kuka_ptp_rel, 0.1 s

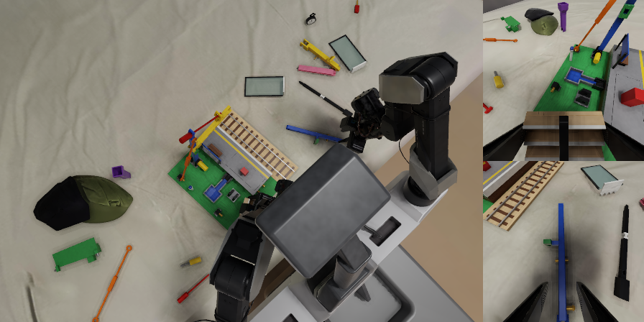R joints -7 109 -3 -51 14 -35, 216 -323 57, 29 17 -94, 53 -85 0, 33. L joints -62 130 -71 24 47 -92, 240 55 78, 43 25 -87, 50 -86 0, 80. Camera 207 104 1060, 15 -14 -98, -67 -74 0

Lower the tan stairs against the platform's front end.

L: PTP_REL {A1 -0.80, A2 1.23, A3 -2.31, A4 -0.77, A5 -0.03, A6 3.69}
L: GRIP(38.3)
